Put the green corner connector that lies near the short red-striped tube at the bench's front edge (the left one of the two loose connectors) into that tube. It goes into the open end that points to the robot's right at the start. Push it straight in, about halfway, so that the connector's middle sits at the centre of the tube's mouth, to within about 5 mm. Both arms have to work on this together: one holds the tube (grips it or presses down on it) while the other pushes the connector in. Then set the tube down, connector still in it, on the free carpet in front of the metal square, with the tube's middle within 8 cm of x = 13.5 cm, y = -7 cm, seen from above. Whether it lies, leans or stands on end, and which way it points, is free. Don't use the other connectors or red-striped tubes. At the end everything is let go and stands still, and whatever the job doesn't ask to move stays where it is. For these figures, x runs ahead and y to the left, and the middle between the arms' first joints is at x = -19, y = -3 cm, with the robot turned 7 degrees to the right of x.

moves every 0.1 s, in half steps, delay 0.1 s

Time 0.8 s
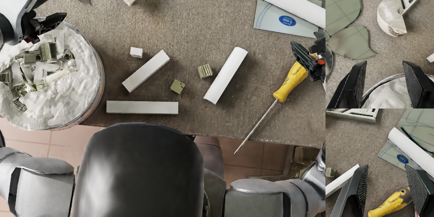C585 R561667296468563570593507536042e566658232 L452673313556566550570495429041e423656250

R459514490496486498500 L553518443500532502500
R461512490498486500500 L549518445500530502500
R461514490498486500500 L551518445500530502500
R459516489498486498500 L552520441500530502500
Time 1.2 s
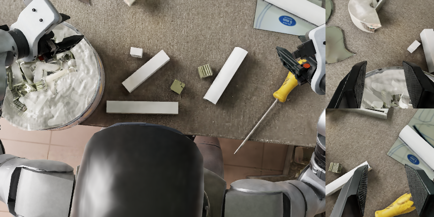C585 R555669294464565567590506543042e565659232 L460676304562567540556497417041e422658246

R461514490498486498500 L549520443498528500500
R461514488498486498500 L549520443498530502500
R459516489496484500500 L550522439498532502500
R461514488496486500500 L548524441498528502500
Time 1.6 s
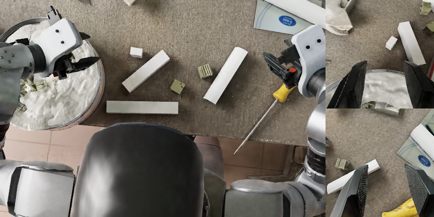C585 R550672293460567563587505549042e564660231 L469679294568568528541497409041e422659242

R461514488498486498500 L547524443500528502500
R459516487498486498500 L548524441500530504500
R461514488498486498500 L545522445500528504500
R463514490498486498500 L545522443500528504500
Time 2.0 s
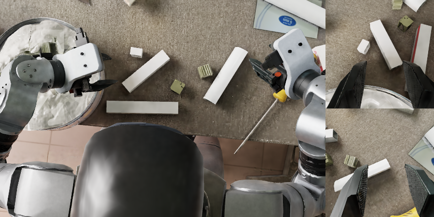C585 R544675291457568559583505556042e563661230 L477682284571569515523498403041e423660240

R465514490498488500500 L541524447500526504500
R467512490498488500500e502498496 L537522450498524502500
R473510492498490500500e504496498 L529518458498518502500
R473504490498490502500 L518510475500510502500
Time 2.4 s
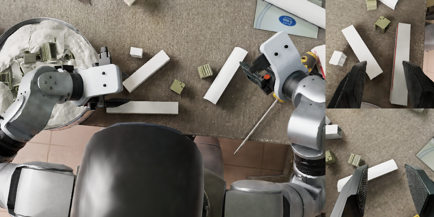C585 R540677290456570556581503559042e562662230 L484686276571570505509498400041e423660240

R475504492498490502500 L517508479500508502500
R477504491498492502500 L515510481500508502500
R477504491498492504500 L515510479498508500500
R480502493498494504500 L515508481500508500500
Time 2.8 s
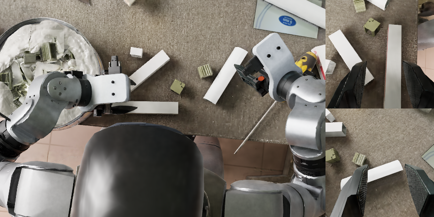C585 R538678289455571555579503562042e563662230 L487687272570571501503499400041e424660241

R480504493498494504500 L515506483500506500500
R482504493498494504500 L513506483500506500500
R482502493498492504500 L513506483498506500500e498496506
R482502493498492502500 L511506485e498496506
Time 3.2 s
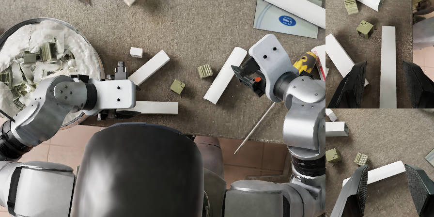C585 R537678289454571554578503562042e562662230 L489688270570572499499500400041e424661241

R484500493498494502500 L509504485
R486498495 L505502488
R490498497 L503502492
R490498497 L502502494
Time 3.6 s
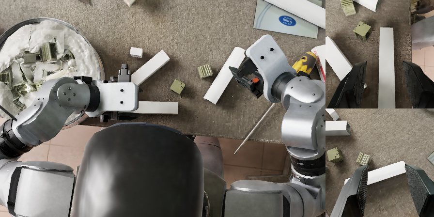C585 R536679289454571553577503563042e562662230 L490688269569572498498500400041e424660242

R490498497 L502502494
R492498497 L502502494
R494500498 L502502494
L502502496
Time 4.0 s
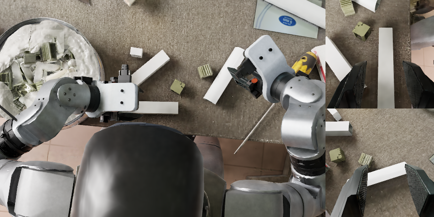C585 R535679288453571552576504564042e562662230 L490689269569572498497499400041e424660242

hold
hold
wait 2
L502514498
L502528496
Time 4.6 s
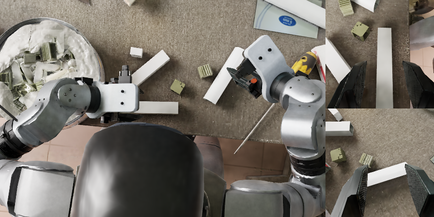C585 R535679288452571552576504565042e562662230 L490689268570572497497499400041e424660242

L502544498
L500554502504502500500
L500552502
L500546502
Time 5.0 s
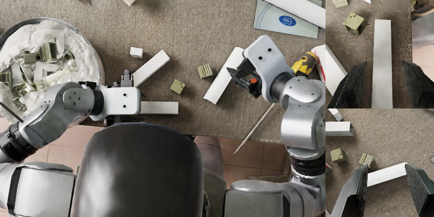C585 R534679288452571552576504565042e562662230 L491696267570571497497498400041e424661239

L498532502
L496522502
L496514502500500504460
L496508504500500504460
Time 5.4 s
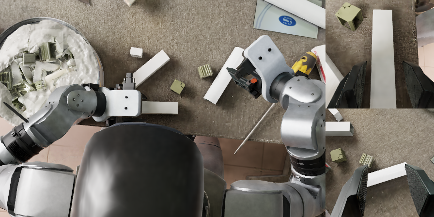C585 R534679288452571552576504565042e562662230 L491701267571570496496499400033e425662238

L494506502500498504474
L494506502500498504476
L494506502500498504476
L494506502500498504476
L494480502
L494454502
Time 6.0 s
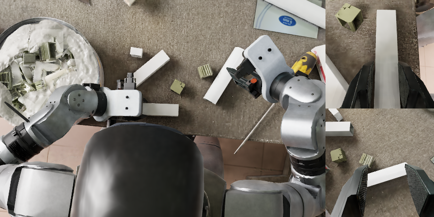C585 R534679288452571552576504565042e562662230 L491701267570571497496499400024e425662239

L501438524500506500490
L517432545502514496490
L514454537500512496490
R486506493500494500500 L513480541496510496490
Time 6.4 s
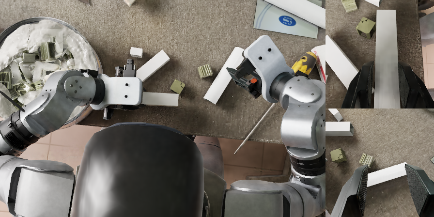C585 R534679288452571552576504565042e562662230 L491692273568573496493501400024e426661246

R469514488500490498500 L516496557496512496490
R465516486498488496500 L520498567500514496490
R457524483498484494500e500498502 L518502565498516498490
R449530479496480492500e500500506 L518502569500516498490
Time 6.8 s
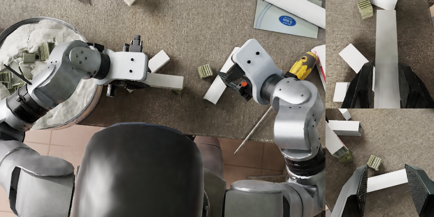C585 R530681287450571549572503569042e561663231 L494691283569572490487498401024e430661256

R442528474496478494500 L516502569502514498490
R442528476496478494500 L514502565502514498490
R448528475496480494500 L512500563502514498490
R455524481498482494500 L512498557502512498490
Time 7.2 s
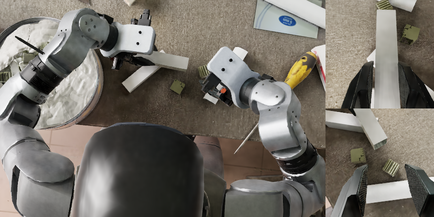C585 R520685283447574541563502578042e560663232 L497693294568572484479498402024e437660265

R465520484498488494500 L509498548502510498490
R479514491500494496500 L506494532504508498490
R488512495500496496500 L508490528504506496490
R490510497502496496500 L510488527504504496490
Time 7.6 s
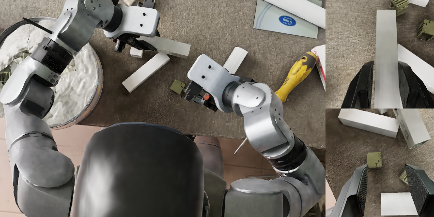C585 R513688280444576534556504583042e559664234 L498694301566572480475497403024e443657271

R488510499502496496500 L510488529504504496490e515476523
R492508500504498494500 L510486525504504496490e513476523
R494508502504498494500 L511484521504504494490
R496508504504500494500e504494508 L511486521504502494490
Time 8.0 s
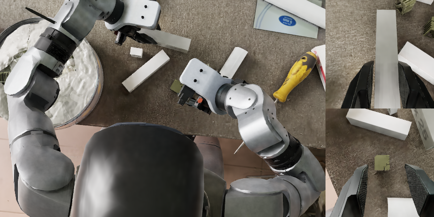C585 R510689279443576531552504585042e558665235 L498695305565573479473496404024e446655274

R496508506504500494500e504494508 L513484523504504494490
R490508495 L513482521504504494490
R492506493 L509482513506502496490
R498504496 L507482510506502496490
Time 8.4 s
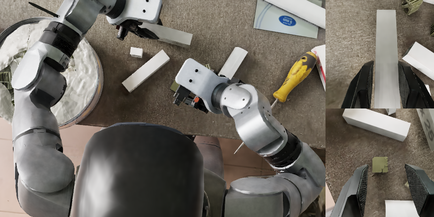C585 R509690280445577533552500585042e558664237 L499696307566572479473496404024e449654276

R500504496 L508482507506504496490
R500504496 L508484507504502496490
R500502496 L510482507506504496490
L508484505504502496490
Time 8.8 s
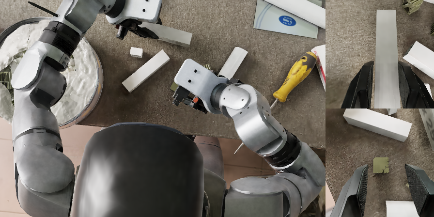C585 R509690280446577533552500586042e558664237 L499695307566572479473497404024e449654276

L506488504
L504492502
L502494502
hold
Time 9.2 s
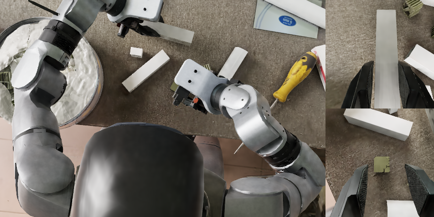C585 R509691279446577533552501585042e558664237 L499694308566572479472498404024e449653276

hold
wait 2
R496512498
R492526497
R492542498
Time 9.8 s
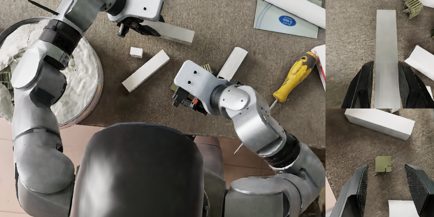C585 R509692278445577531552502586042e558665236 L500693308567572479472499404024e449653276

R496552504
R503548512506502498500
R509544517510502495500
R515536511505502492500
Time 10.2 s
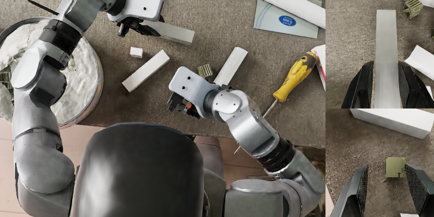C585 R506698278442575531550503586042e558666232 L500693308567572479472499404024e449653276

R516536501499502490500
R513514509505502492460
R513506513506502494460
R513504511506502494474
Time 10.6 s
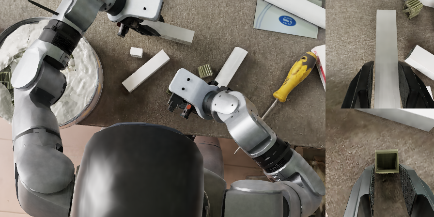C585 R506703277443576529551505586024e558666231 L500693308567572479472499404024e449653276

R513504511506502494480
R513504511506502494480
R513504511506502494480
R511478509506500496490
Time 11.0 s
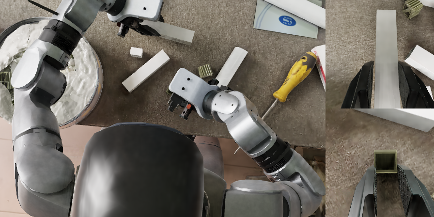C585 R506703277443576530550504586021e558666231 L500693308567572479472498404024e449653276

R508452505
R515436517506486504490
R519436523507472512490
R528460532503464518490
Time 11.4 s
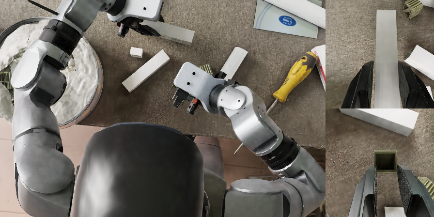C585 R510696281445577532548497588021e560664234 L500693308567572479472498404024e449653276

R531476544503462524490
R537486554503462524490
R539488554503464524490
R528488538503476518490
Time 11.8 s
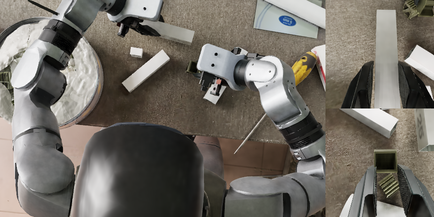C585 R517693289432571520527499596021e565657238 L500693308567572479472498404024e449653276

R526492530501482514490
R522490529501482514490
R524490535503484512490
R522492529503488510490
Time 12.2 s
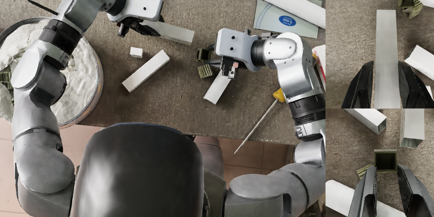C585 R522693295425565511515500599021e563656245 L500693308567572479472498404024e449653276

R515492521502492508490
R505494520502494506490
R497494520504496504490
R495494520
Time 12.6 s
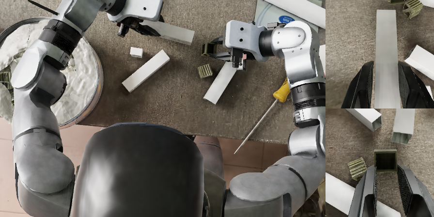C585 R524693298422562507510501599021e561656249 L500693308567572479472498404024e449653276

R495496520
R493494522e495486522
R493494522e495486522
R495492514
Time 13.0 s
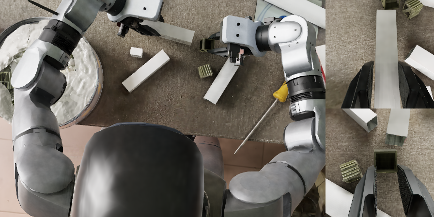C585 R524695300424564506508500600021e560656252 L500693308567572479472498404024e449653276

R493482510501502510490
R491478511503502512490
R491478513503502512490
R489478511505502512490
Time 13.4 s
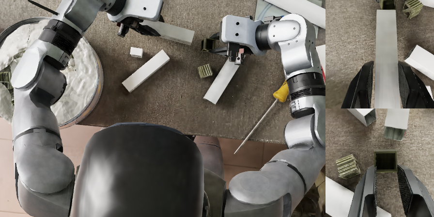C585 R524696301425565506509501600021e559655253 L500693308567572479472498404024e449653276

R493482508502502508490
R496488506
R498494504
R500496504
